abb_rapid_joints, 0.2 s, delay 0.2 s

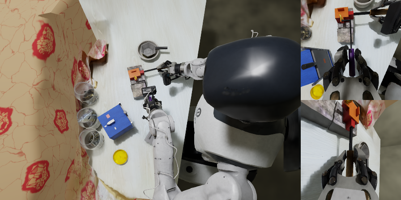R joints -131 -51 90 -122 -110 10 20, 323 -325 80, 89 -2 -45, 35 -62 71, 22. L joints 46 -67 -19 -112 54 9 -53, 332 -109 155, 34 -64 -68, -91 -42 -6, 18. Camera 269 191 1206, 6 -27 -96, -98 -20 0
T_ROB_R: MoveAbsJ [-130.8,-51.5,90.0,-122.4,-109.8,10.3,20.1], vmax, fine, tool0;
T_ROB_R: g_MoveTo 22.4;
T_ROB_L: MoveAbsJ [45.6,-67.2,-19.0,-112.4,53.5,9.2,-53.1], vmax, fine, tool0;
T_ROB_L: g_MoveTo 18.2;

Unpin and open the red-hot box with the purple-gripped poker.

T_ROB_R: g_MoveTo 0.0;
T_ROB_L: MoveAbsJ [45.4,-74.9,-19.1,-105.6,56.0,10.3,-54.4], vmax, fine, tool0;
T_ROB_L: g_MoveTo 0.0;
